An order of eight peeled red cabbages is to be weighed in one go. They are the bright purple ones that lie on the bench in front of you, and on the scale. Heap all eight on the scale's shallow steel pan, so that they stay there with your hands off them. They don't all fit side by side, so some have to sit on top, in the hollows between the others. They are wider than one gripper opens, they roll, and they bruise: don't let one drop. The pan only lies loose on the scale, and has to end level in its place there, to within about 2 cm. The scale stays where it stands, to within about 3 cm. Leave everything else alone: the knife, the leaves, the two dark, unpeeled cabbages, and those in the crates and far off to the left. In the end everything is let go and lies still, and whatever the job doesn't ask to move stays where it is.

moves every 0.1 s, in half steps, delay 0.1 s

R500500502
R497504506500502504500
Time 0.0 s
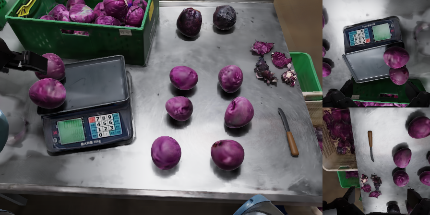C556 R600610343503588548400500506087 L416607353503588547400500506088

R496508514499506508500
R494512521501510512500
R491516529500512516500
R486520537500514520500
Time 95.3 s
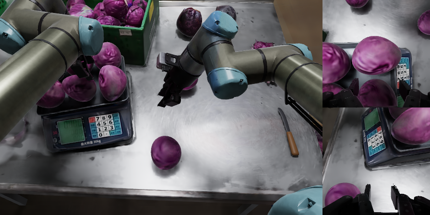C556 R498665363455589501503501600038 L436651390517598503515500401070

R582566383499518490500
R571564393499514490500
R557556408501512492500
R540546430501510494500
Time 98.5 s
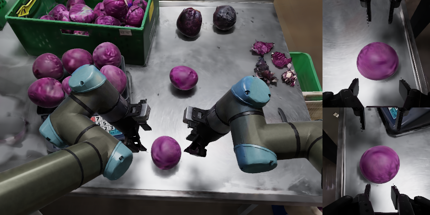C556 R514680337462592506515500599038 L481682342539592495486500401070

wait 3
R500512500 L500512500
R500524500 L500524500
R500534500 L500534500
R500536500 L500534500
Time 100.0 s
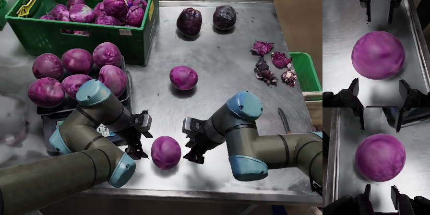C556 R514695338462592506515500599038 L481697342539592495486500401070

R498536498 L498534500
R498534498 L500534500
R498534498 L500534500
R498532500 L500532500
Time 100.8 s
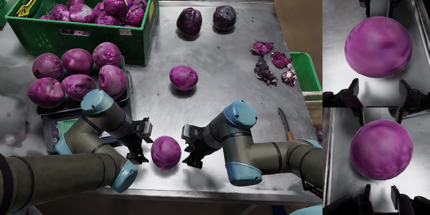C556 R513704338462592506515500599038 L481706342539592495486500401070

R482508502 L518506498
R484504502 L514504500
R486502502 L514500500
R488500503 L514498500
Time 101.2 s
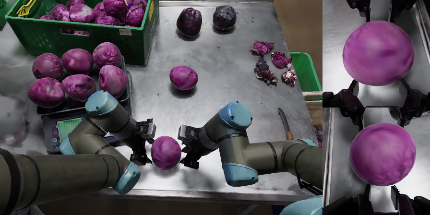C556 R510705338462592506515500599038 L485707342539592495486500401070

R492500503 L510498501
R494496503 L508496499
R494494501 L508494499
R492482503 L506482499
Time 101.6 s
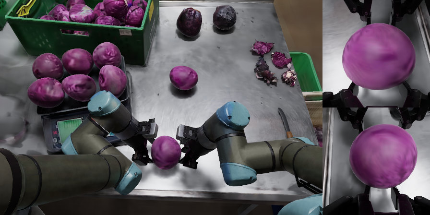C556 R510705338462593505515501599038 L485707342538592495487500401071

R491470505 L504470502
R489462507 L504462502
R489462505 L504462502
R489464505 L504464502
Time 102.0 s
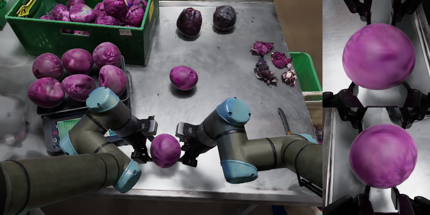C556 R509700338463593505515501599038 L484702342538592495487500401071

R491472505 L504474502
R491484505 L506486501
R494492503 L506494499
R494494503 L506496499
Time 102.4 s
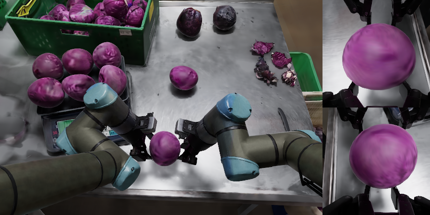C556 R509697338463593505515501599038 L484699342538592495487500401071

R494494503 L506496499
R494494503 L506496499
R494494503 L506496499
R494494503 L506496499
R494494503 L506496499
R494494503 L506496499
R494494503 L506496499
R494496503 L506496499
R494496503 L506496499
R494494503 L506496499
R494494503 L506496499
R487486507 L500488504
R481478512 L491480509
R478474514 L487474511
R478474514 L487474511
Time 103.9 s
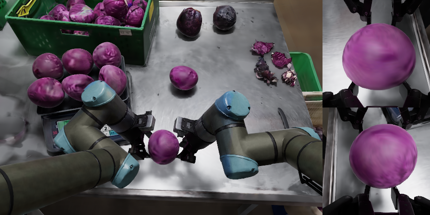C556 R507695340462593505515501599038 L482697344538592495487500401071

R478474514 L487474511
R476472515 L484474514
R476472515 L484474514
R476472515 L485474512
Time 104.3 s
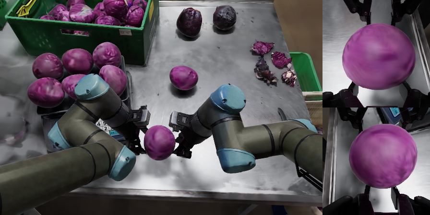C556 R504691342462592505515500599038 L479692346538592495487500401071

R476472515 L485474512
R476474515 L485474512
R478476514 L486474513
R478476514 L486474513
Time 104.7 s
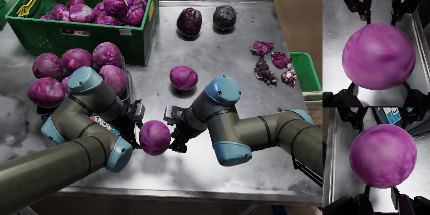C556 R500686344462592506515500599038 L475688348538592495487500401071

R476476513 L486474513
R476474513500502502500 L485474512
R476474513 L485474512
R476474513 L486472513
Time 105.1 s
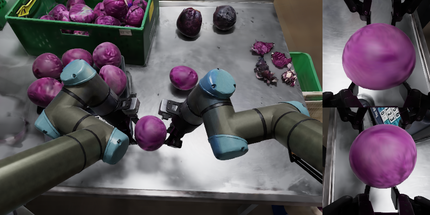C556 R497682346462592506516501599038 L472684350538592495487500401071

R474474515 L484474514
R476474513 L485474512
R476476513 L486474513500502498500
R476476513 L486474513
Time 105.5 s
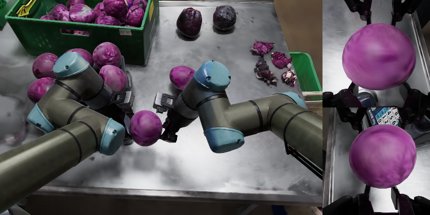C556 R494678349462592506516501599038 L468680353538592495487500401071

R476476513502502500500 L486474513
R476474513 L486472513500504498500
R476474513 L486472513
R476474513 L484474514
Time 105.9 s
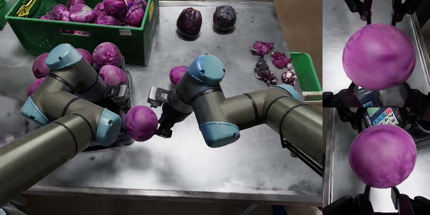C556 R490674351462592507517500598038 L465676355538592494485500401071

R476474513 L485474512
R474474513 L485474512
R476476513500502502500 L486474513
R476478513 L486476513
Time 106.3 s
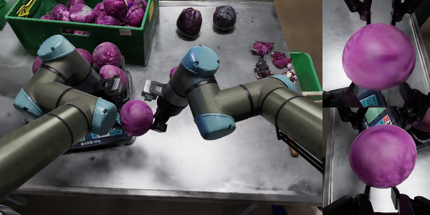C556 R487669353462592507518500598038 L462672357538592494485500401071

R476476513 L486476513500504498500
R474476513 L485474512
R474474513500502500500 L484474514
R474476513 L485476512
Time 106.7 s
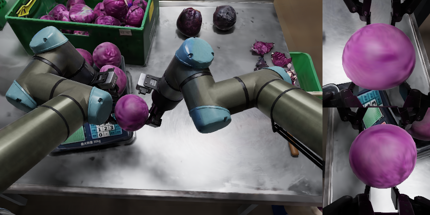C556 R483666355462592507519500598038 L458668360538592494483500401071

R474476513 L484476514
R474476513 L485476512500502500500
R476476513 L486476513
R474478513500502502500 L484480514500504500500
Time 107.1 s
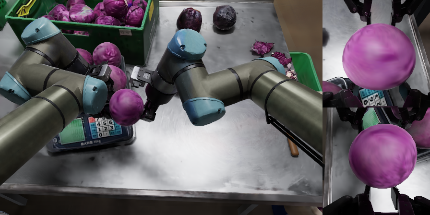C556 R480662357463592507519500598038 L455663362538592494483500401071

R472480515 L482480514
R472480515 L482482516
R472480515500502500500 L482480514498502498500
R472478515 L482482516
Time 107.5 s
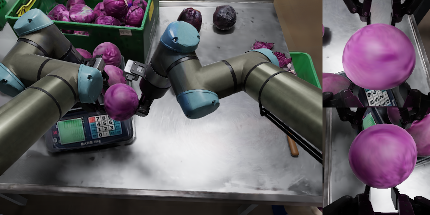C556 R476658360462592508521500598038 L451660365538592493482500402071

R470480515 L482482516500504498500
R472480517502502502500 L482482516
R472482515 L482482514
R472482515 L482482514498502500500
